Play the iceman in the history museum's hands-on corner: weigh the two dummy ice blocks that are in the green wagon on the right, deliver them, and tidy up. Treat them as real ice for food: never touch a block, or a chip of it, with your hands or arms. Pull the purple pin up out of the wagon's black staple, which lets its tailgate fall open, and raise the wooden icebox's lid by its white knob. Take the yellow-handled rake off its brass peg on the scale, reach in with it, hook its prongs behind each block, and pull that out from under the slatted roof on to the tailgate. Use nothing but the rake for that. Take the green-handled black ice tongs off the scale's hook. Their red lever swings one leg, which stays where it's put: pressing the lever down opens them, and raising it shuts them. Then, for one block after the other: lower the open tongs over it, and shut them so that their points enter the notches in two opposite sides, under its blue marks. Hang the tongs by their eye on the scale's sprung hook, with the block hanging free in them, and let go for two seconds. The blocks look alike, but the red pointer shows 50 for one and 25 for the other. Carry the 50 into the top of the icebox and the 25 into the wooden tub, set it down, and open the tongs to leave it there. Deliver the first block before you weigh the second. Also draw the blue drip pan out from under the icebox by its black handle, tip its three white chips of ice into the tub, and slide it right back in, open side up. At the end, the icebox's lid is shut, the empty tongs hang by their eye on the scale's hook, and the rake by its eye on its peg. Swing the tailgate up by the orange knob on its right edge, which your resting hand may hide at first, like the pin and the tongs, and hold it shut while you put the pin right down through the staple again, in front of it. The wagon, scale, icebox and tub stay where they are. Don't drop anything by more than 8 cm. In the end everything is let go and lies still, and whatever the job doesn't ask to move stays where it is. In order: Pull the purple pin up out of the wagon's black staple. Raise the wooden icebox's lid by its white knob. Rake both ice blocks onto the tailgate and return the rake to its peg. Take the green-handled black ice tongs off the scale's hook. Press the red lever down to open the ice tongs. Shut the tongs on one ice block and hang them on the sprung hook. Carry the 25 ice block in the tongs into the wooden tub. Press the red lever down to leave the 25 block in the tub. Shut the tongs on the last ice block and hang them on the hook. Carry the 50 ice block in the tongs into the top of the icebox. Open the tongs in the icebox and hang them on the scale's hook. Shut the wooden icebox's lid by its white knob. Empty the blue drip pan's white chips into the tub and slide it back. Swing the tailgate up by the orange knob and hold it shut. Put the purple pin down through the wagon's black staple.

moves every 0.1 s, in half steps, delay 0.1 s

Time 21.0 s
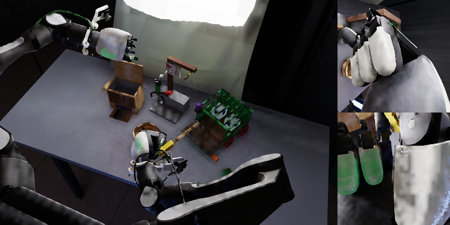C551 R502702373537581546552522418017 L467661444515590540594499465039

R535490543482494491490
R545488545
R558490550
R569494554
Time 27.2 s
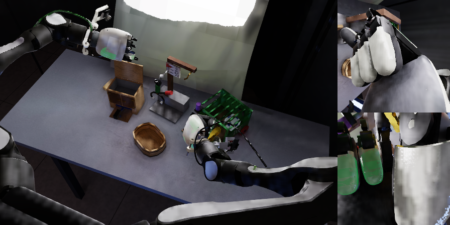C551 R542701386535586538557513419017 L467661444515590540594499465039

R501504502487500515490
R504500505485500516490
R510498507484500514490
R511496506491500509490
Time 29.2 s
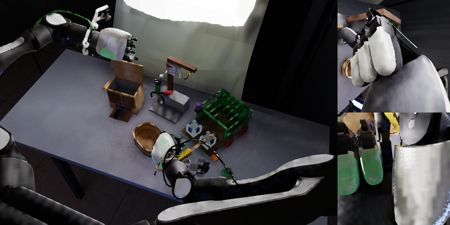C551 R516702365525592529556511418017 L467661444515590540594499465039

R509496509
R508492507511500486490
R504486505521502475490
R494496496513502485490
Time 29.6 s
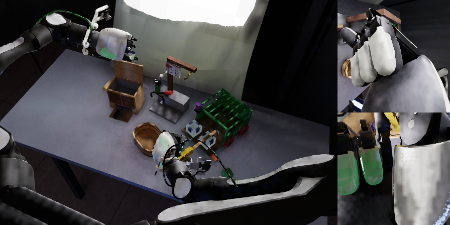C551 R519699367534587536556512418017 L467661444515590540594499465039

R488506492
R494504496
hold
hold
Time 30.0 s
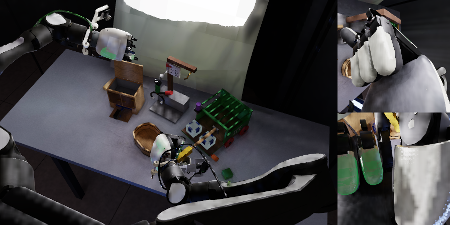C551 R517700366534587536556512418017 L467661444515590540594499465039

R481464511503510525490
R463426524506522550490
R454398534510526559490
R459398535508526560490
R462412528504526560490
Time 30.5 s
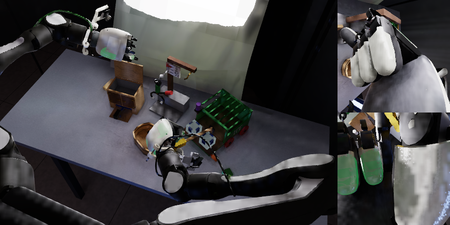C551 R508685370501594534530532410017 L467661444515590540594499465039

R466420527502526561490
R471430527502526561490
R474438530499526560490
R481450535496528559490
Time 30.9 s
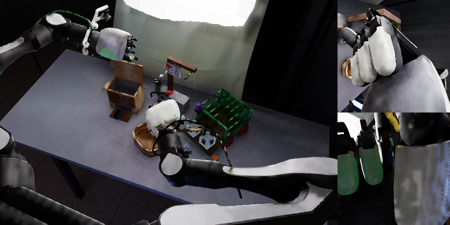C551 R503675374471590534502536407017 L467661444515590540594499465039

R486456542495528560490
R495468551493530556490
R500476557490532555490
R506488565490536555490
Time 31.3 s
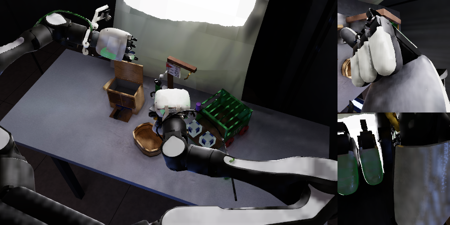C551 R500669381444574537470523408017 L467661444515590540594499465039

R513496571490538553490
R523510578488540550490
R528518584487542548490
R538532586486546546490
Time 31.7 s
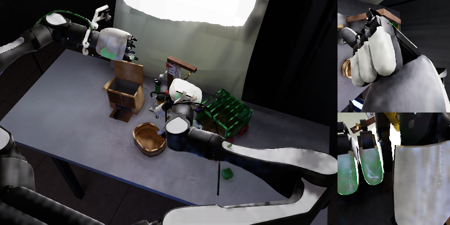C551 R504671397431552551438495422017 L467661444515590540594499465039

R546540589487550543490
R545536569491530524490
R541528549495510504490
R527514534
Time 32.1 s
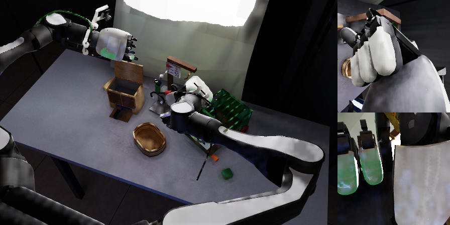C551 R512676409434545561427481435017 L467661444515590540594499465039

R518506525
R511500519
R508500518
R504498514
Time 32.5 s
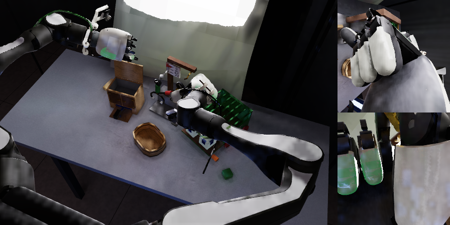C551 R515677412435545561427481435017 L467661444515590540594499465039

R502498508
R497498503
R497496503
R497496503
R497496503
hold
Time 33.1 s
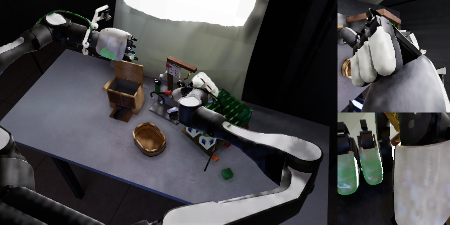C551 R515677413434545561427481435016 L467661444515590540594499465039

hold
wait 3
R504500505
R508498507
R511496510
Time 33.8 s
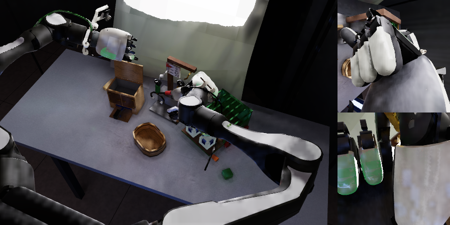C551 R515677413434545560427481434016 L467661444515590540594499465039

R512494512
R515496517
R516500521
R516506521
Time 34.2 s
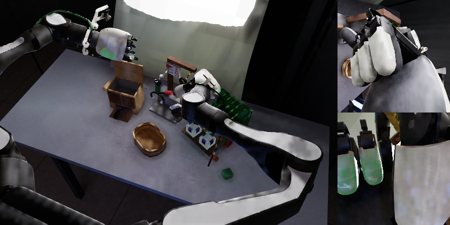C551 R518676416434545561427481434016 L467661444515590540594499465039

R514510520
R512514516
R510518513
R507514506
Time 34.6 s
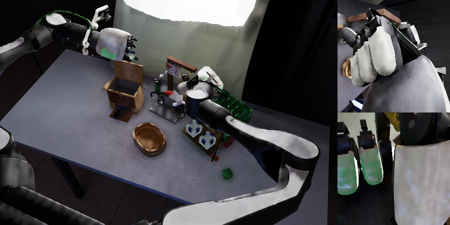C551 R520678420434545561427482434016 L467661444515590540594499465039

R503508501
hold
hold
R500502500500500500523
R500502500500500500523
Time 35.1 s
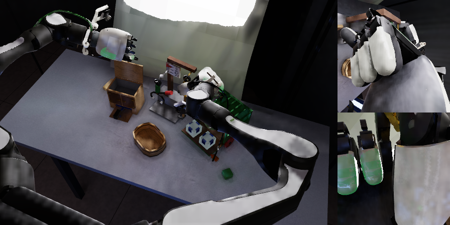C551 R520678420434545561427482434016 L467661444515590540594499465039

R500502500500500500518
R500502500500500500511
R500500500500500500508
R500500500500500500506
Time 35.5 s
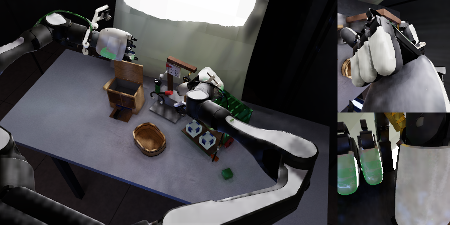C551 R520679420434545561427482434029 L467661444515590540594499465039

R500500500500500500505
R500500500500500500505
R500500500500500500505
R517488483
R534476469
R518486439500484471500
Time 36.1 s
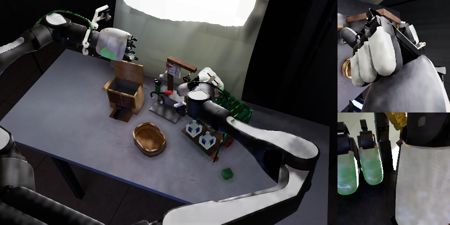C551 R521677418433545560428482433030 L467661444515590540594499465039

R495498418499466441500
R472506407500458429496
R468510407500458429500
R483512411499462428494
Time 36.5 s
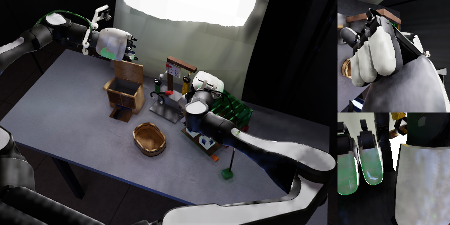C551 R520678400452577543449516415030 L467661444515590540594499465039

R497508418501464427495
R502506424503466426492
R505506429505468425494
R508504432504470423492 L538494467490508502505
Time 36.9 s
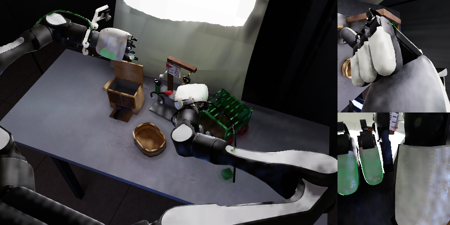C551 R521679388485591538481535409024 L467661444515590540594499465039

R510504436504472423494 L576488436480518505505
R509504439506474422492 L605498418476526511507
R508508441506474422495 L614518414476530520506
R504514441501474422494 L605544423479528530507
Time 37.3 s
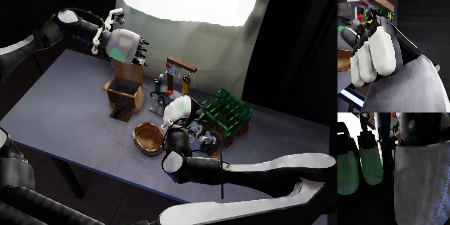C551 R525678378530584545520540411016 L482662431511597522589500455041

R501520440501476422495 L600560425479526536507
R498530435501478422495 L561540456489516523506
R496540429500478423500 L530514484499508507505
R492556416496476425492
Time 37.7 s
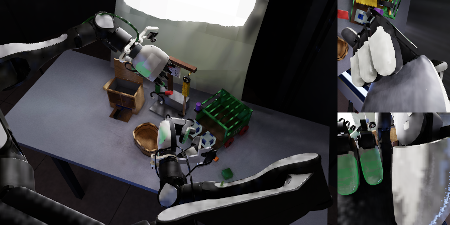C551 R525680367563554556554522418008 L494670420497599511582508443043

R493564404495476423494 L497500508
R497552433494486454500 L498500505
R501534469494496487500
R502504495
